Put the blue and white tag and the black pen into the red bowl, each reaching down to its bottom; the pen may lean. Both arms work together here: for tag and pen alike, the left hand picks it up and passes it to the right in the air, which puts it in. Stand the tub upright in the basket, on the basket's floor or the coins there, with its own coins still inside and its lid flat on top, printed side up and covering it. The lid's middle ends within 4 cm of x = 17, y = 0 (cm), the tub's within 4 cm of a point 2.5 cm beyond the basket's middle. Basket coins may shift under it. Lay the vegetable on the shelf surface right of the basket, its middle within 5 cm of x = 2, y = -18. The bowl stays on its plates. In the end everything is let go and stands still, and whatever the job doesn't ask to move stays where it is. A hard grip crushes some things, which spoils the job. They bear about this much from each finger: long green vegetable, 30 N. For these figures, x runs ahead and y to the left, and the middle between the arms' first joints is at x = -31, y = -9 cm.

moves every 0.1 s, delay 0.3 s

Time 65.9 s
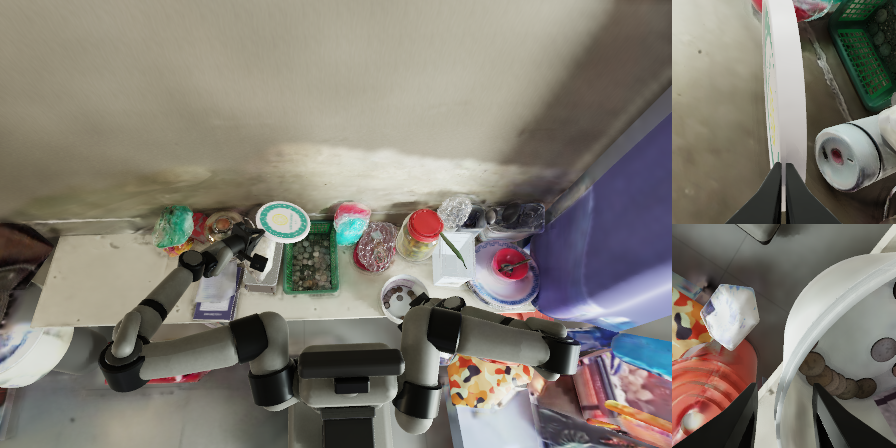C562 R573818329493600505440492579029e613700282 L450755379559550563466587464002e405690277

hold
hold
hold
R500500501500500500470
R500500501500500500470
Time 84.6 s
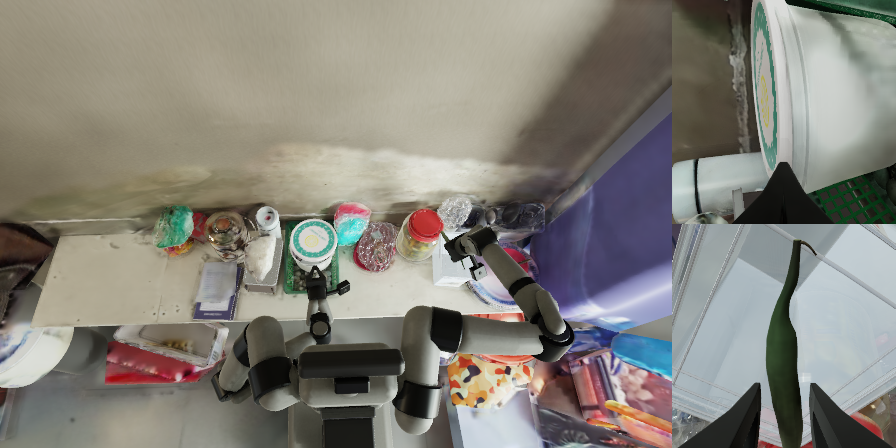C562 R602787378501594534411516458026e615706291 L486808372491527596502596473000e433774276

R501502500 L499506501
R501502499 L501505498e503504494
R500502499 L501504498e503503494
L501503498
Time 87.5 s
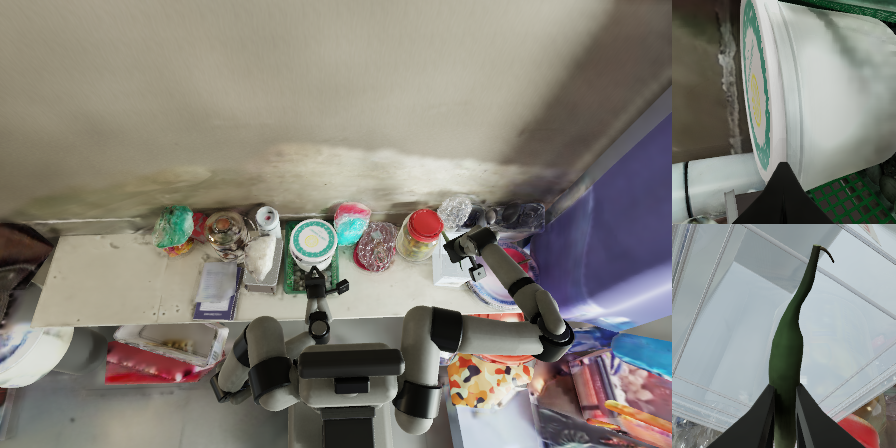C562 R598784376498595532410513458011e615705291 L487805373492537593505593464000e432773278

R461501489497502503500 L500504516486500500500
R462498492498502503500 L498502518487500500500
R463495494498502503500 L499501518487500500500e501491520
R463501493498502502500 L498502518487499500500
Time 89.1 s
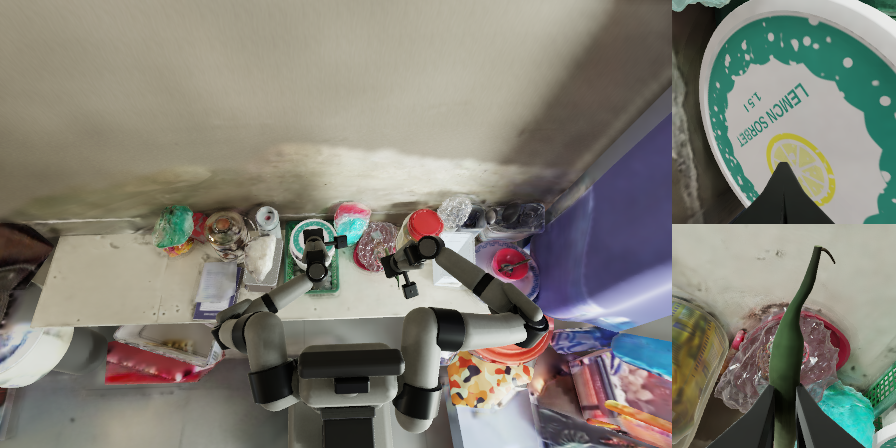C562 R549796364497597523406505467011e610722301 L485808397494582557508558419000e433760306

R472526494499500500500 L497503501
R472526493 L497501502
R475527496498500500500 L497501502
R478530496497501500500 L497501502
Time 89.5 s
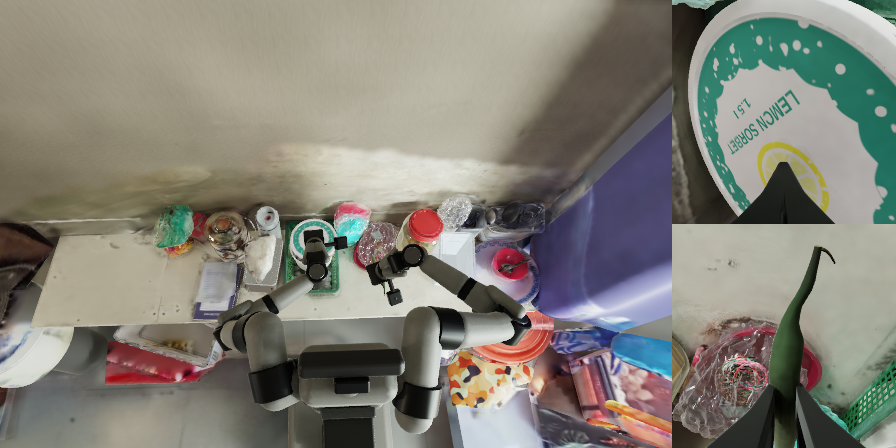C562 R538807361497598522406505467011e606734304 L486810397495582557508558419000e434761306

R480531495e481534501 L497501502
R486530496497500500500e483531499 L498501501
R493528497496500500500
R500522501497500499500
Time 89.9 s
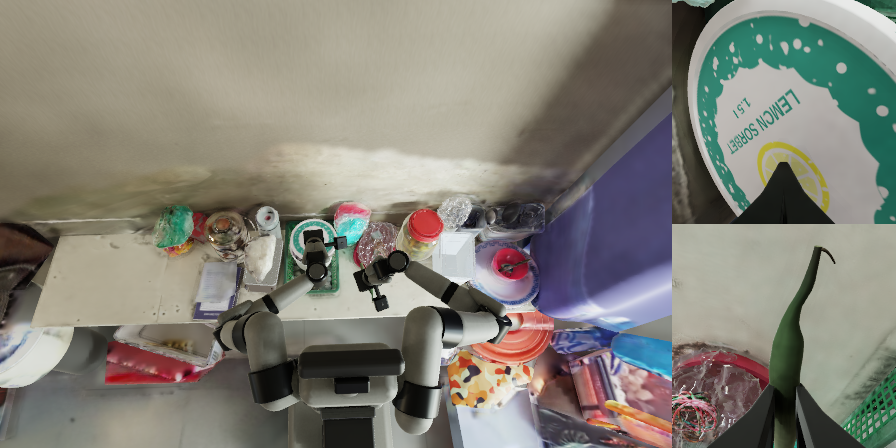C562 R530818359498598520406505467011e600744306 L485810397494582557509558419000e434761306

R498516501
R497513500498500500500
R498510500
R499508501
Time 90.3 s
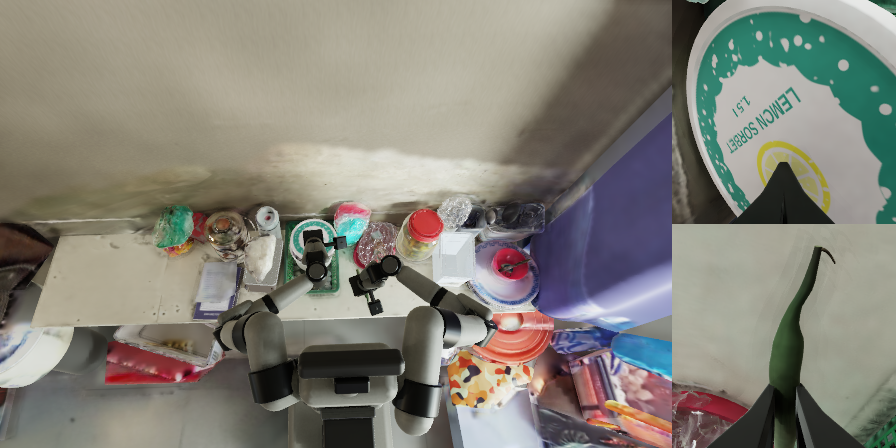C562 R529828359500599516406505468011e595752306 L485810397494582557509558419000e434761306

R499507500
R499508499
R499508500
R499508500
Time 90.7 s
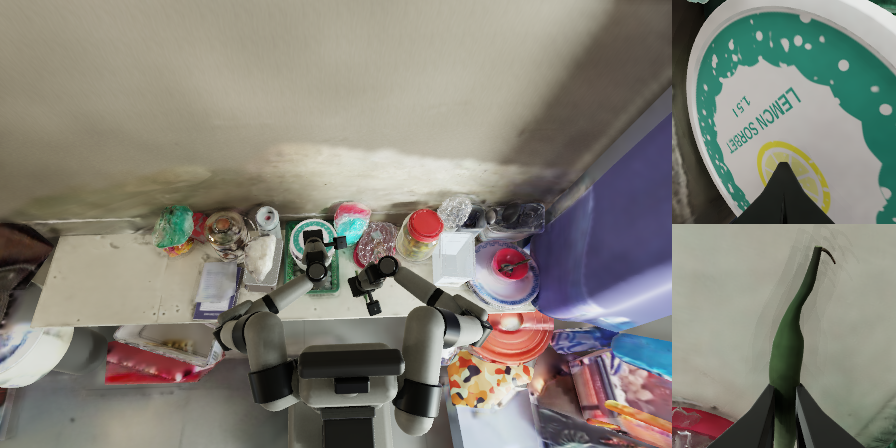C562 R529831359501599515405505468011e593754306 L485810397494582557509558419000e434761306

R500505500
R500502500
hold
hold
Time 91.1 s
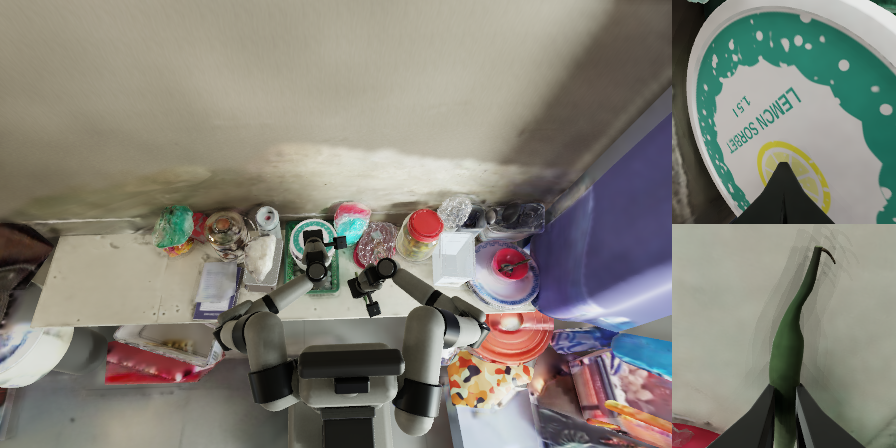C562 R528834358501599514405505468011e592756306 L485810397494582557509558419000e434761306

hold
R500500501499499501519 L500502500
R500500501499499500519 L499503499
R500500501500500500512 L499503496
L499503492
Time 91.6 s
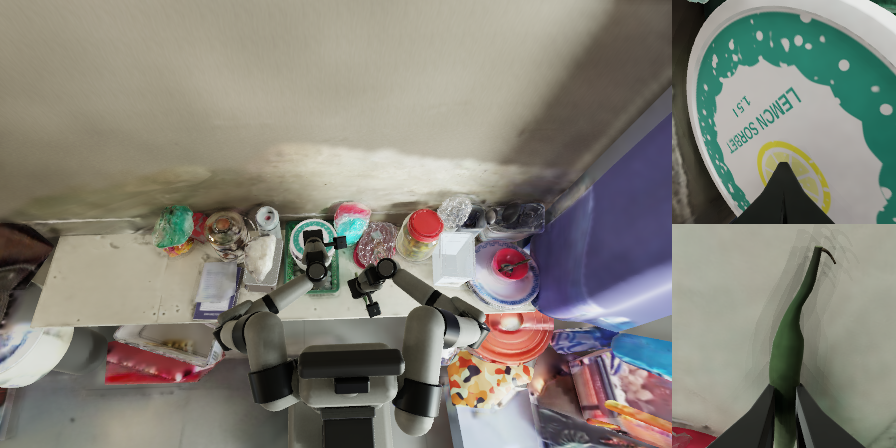C562 R528835358500599514406504467017e592756306 L485810398494582558509558419000e434761306

R501485500 L500503490
R503470501 L499502490
R504467502 L500502491
R508473504 L501503491
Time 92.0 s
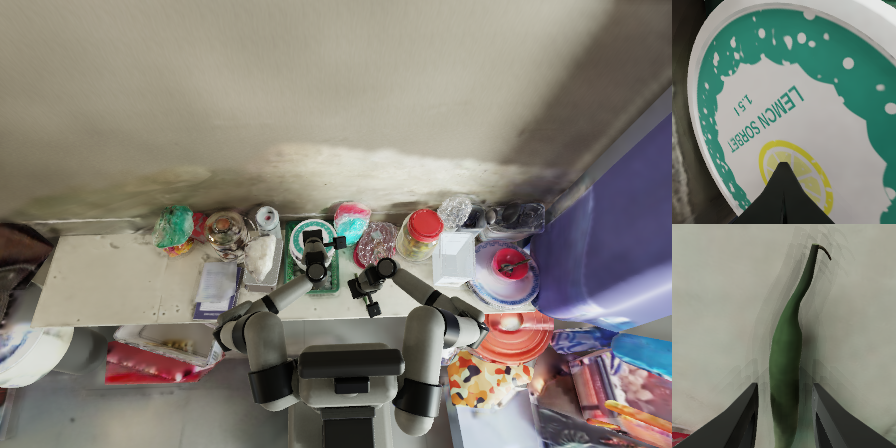C562 R528834357499599512406503467029e593755306 L484810397494581558509558419000e433761305

R508480501 L501503492
R508484501 L501503492
R506486501 L501503493
R505488501e504496498 L502503493
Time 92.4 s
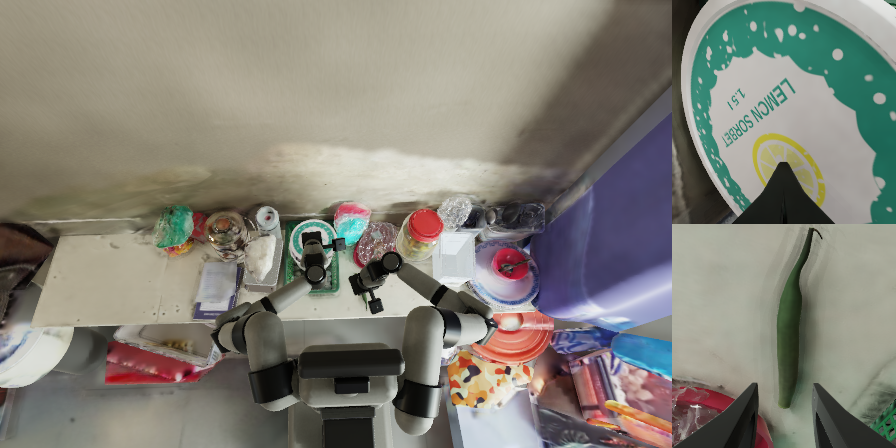C562 R529823358499599513406503466029e596749307 L484810395494581558509558419000e432761305

R504490501e503497498 L502503494
R504492501 L502503494
R504496496 L501503494
R502497497 L501503491
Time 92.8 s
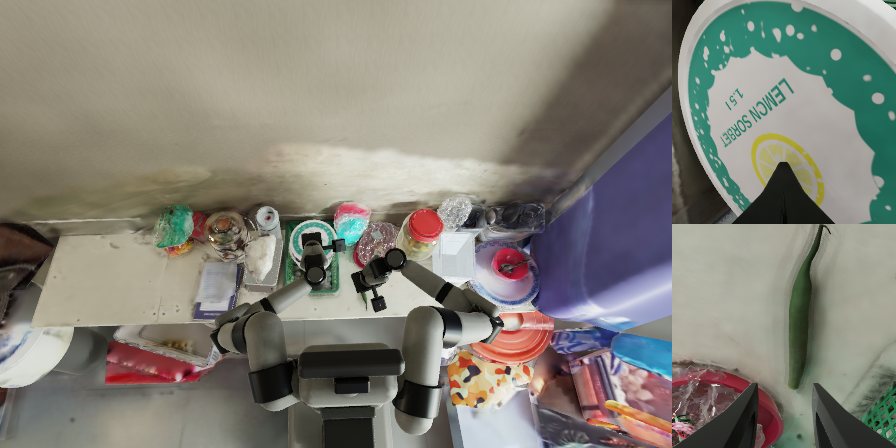C562 R531817360499599515405504468029e598746307 L484810395494581558509558419000e432761304

R501498498 L500503489
R501499499 L500502492
L500502496
L500502498
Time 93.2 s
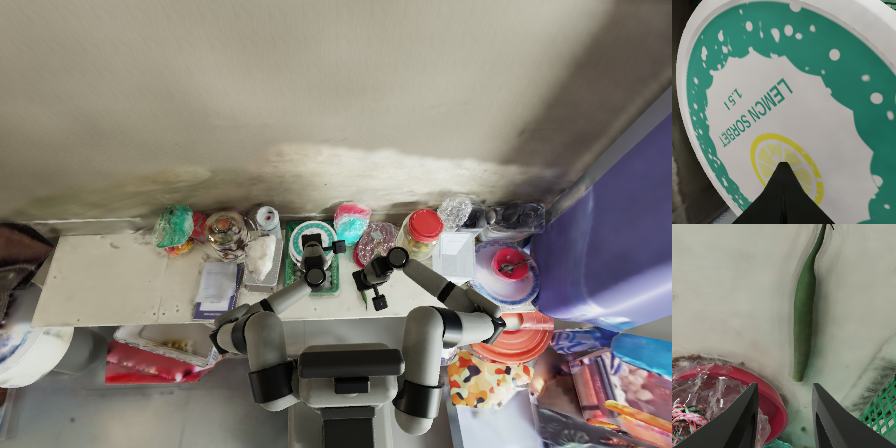C562 R531816359499599514405504468029e599746307 L484810393494581558509558419000e432761304

R501500498 L500502498
R501500498 L500502498
L500502498
L500502498
L500502498
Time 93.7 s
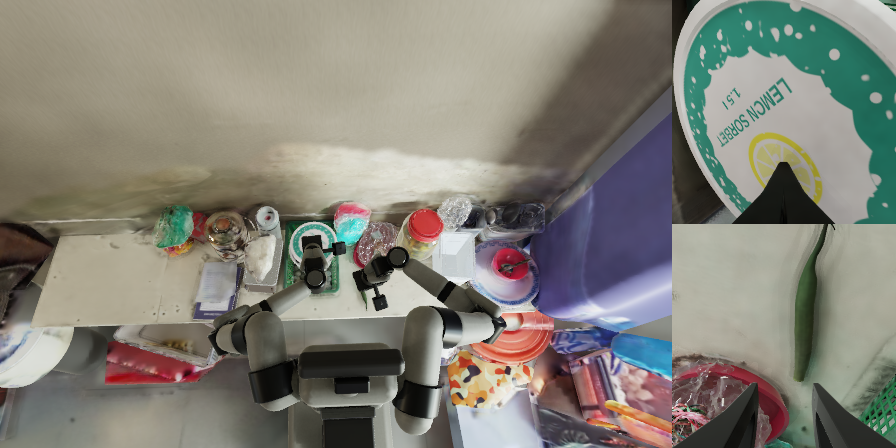C562 R532816359499599514405504468029e599745307 L484810392494582558509558419000e431761303

hold
hold
hold
R506479508 L498487494503501501500
R511457516 L496475489506501501500
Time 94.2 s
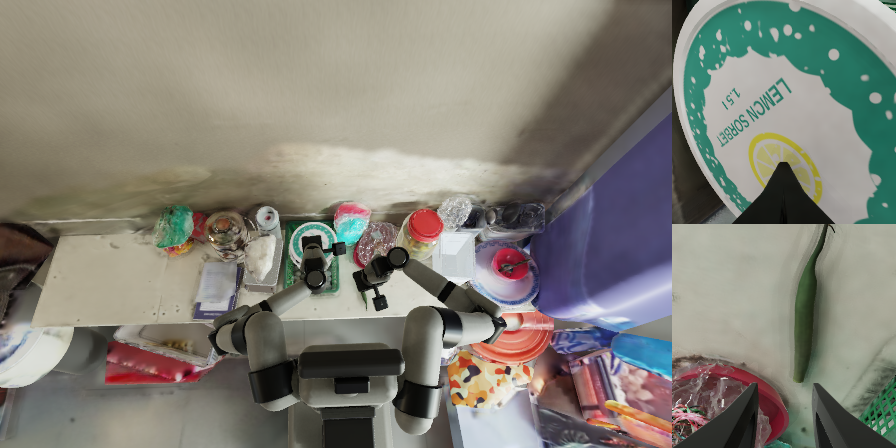C562 R532816359500599514406504467029e600743307 L484810392494581558509558419000e430760302

R511452526503501500500 L494474488510501501500
R507460528504502500500 L490479490514501501500
R504468523502502500500 L491488485514501501500
R504481516 L494497488508501500500
R496482521504503501500e495498508 L494494490509501500500
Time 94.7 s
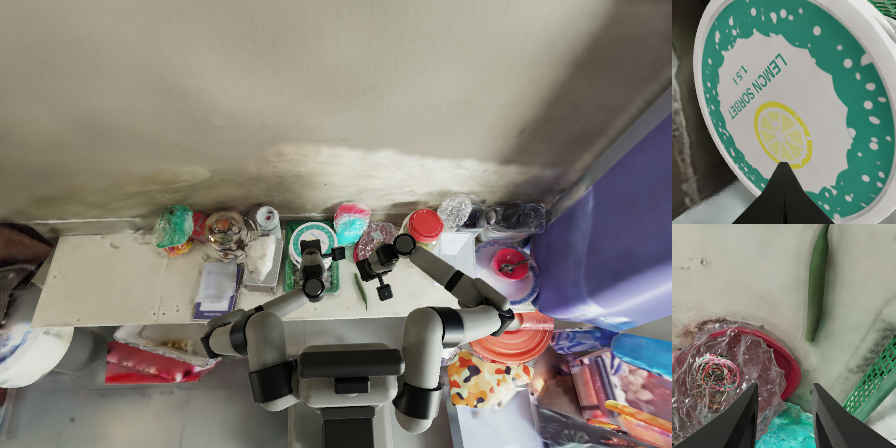C562 R534800365498599515405503468029e601735311 L483802386494574567507567426000e426759298

R489481526504504502500 L492488489512501500500
R486479531505505503500 L491490484514501501500
R490485523504504502500 L494495490509501501500
R486489524504505502500 L494496488509502500500
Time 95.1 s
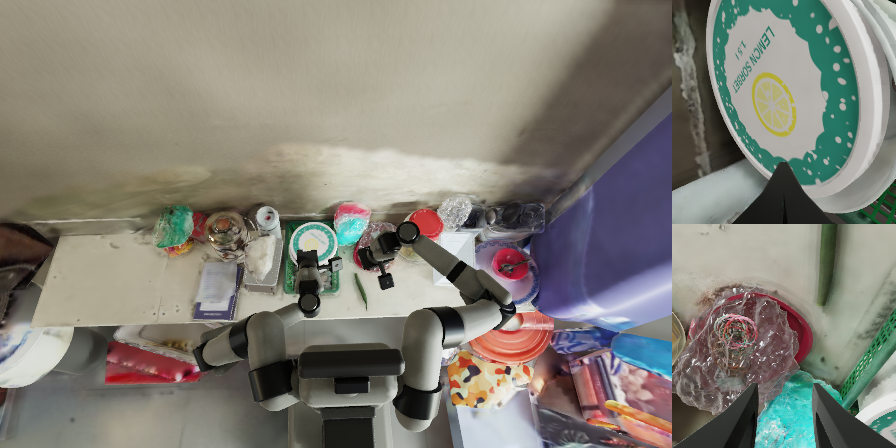C562 R534793372499599517404504471029e600731314 L480801379495565576505576435000e422760290

R482492528505506502500 L493491486512502500500
R477490533506507503500 L489495480513501501500
R484491524505505502500e488498512 L492497488509501501500
R483495523504505502540e486498512 L492495489510501500500
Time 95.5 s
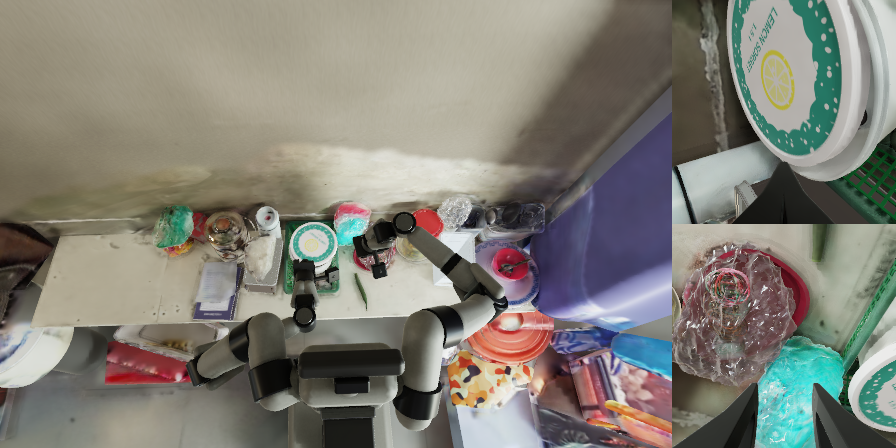C562 R528789380498598521403503477029e595732318 L478800373495554584503584446000e419761281

R477498526505505502540 L490492487513501500500e491492485
R469499529506506503537 L489497478512501500500e490491483
R476499517504503502518 L494500485507501501500
R477503515503503502508 L498498496503501500500
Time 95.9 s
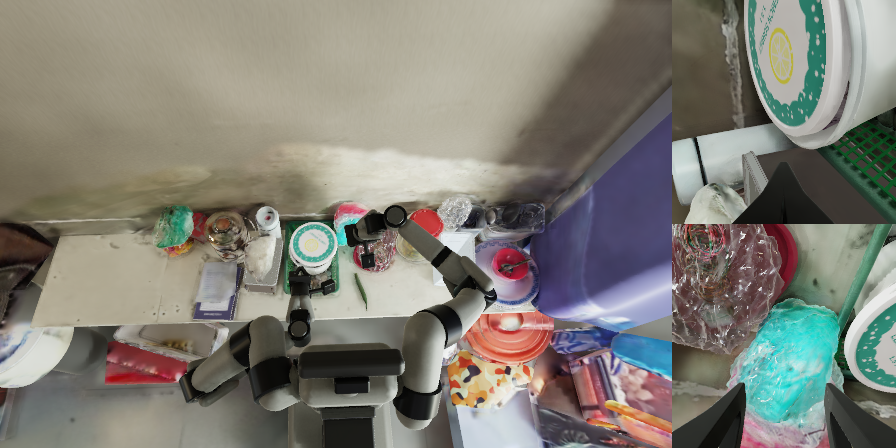C562 R522787390498596528401503484062e589733323 L474799366496540592502592460000e417760273

R475508519503505501500 L499494506503501500500
R467509521503505501500e471508514 L500493507503500500500
R473505511502502502500e480502510 L500494505
R475506511502502501500 L500495505
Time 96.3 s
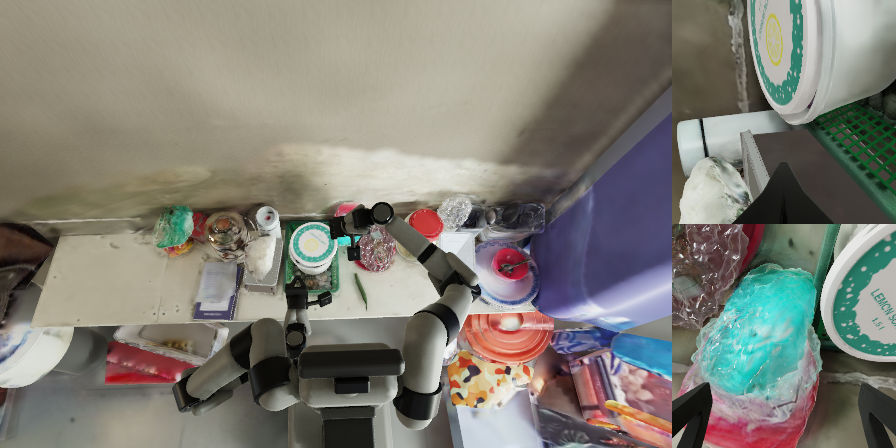C562 R512787398498594534401502489079e581736327 L473800361497536593500593464000e415758269

R473507517504504501500 L500496504e498496506
R466510517504503502500 L500497503e498496507
R471507508502501503500 L500498502
R478508507501502502500 L499502499
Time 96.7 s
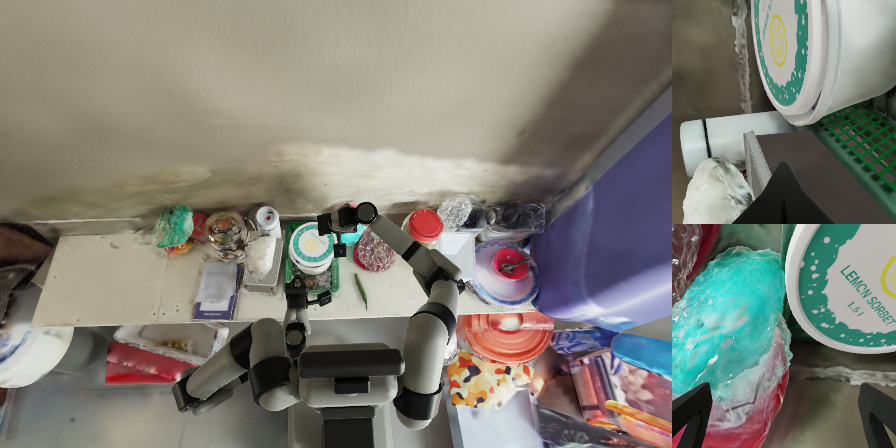C562 R503791403500593537400503493079e572739331 L473799362497535594501594465000e415758270

R482509508
R481510507501502501500
R481507504
R485506503
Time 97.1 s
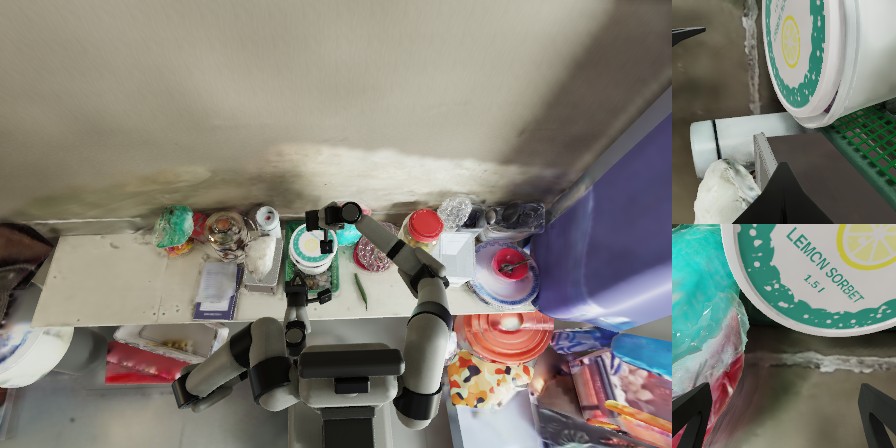C562 R494793407500592539400502495079e564740333 L473799362497534594500594466000e414757271

R489506503500502502500
R491505504
R490505503
R491505503501501501500
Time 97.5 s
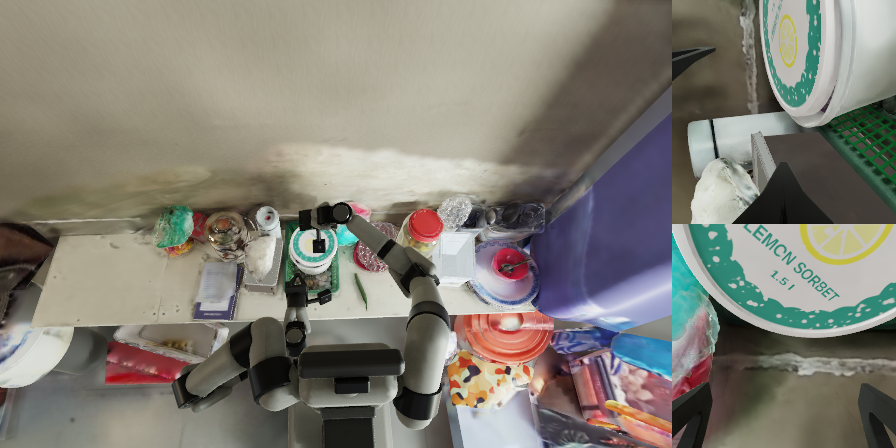C562 R489794408500591540400502495079e559741334 L473799362497534594501594466000e414757271

R491504503
R493504502
R496504501
R497503500
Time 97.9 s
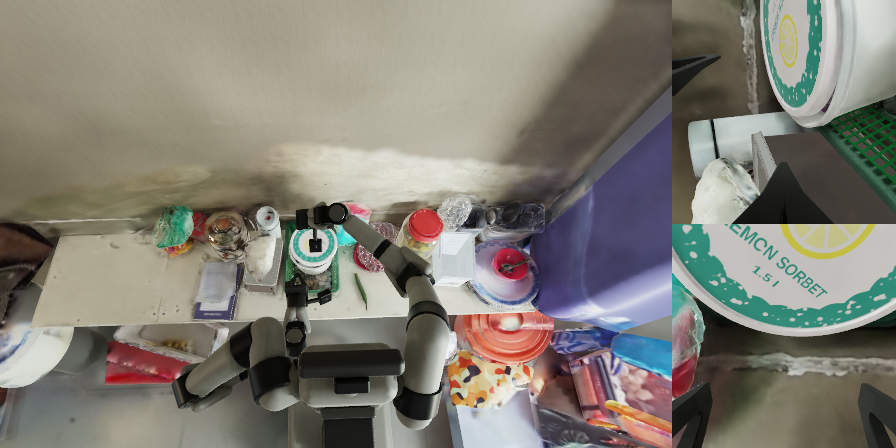C562 R487795409500591542400502497079e556741335 L473799362497534594501594466000e414757271

R498502500
R498502500
R498502500
hold
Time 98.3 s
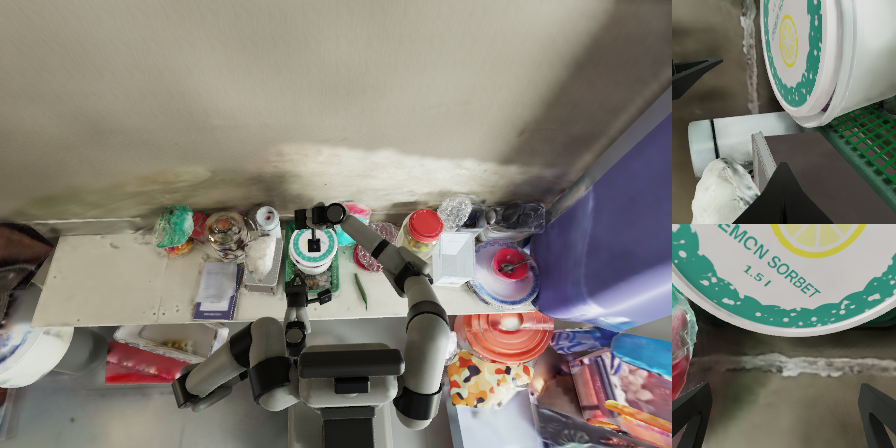C562 R486796409500591541400501497079e555741335 L473799362497534594501594466000e414757271

hold
hold
hold
R499510511500500500490
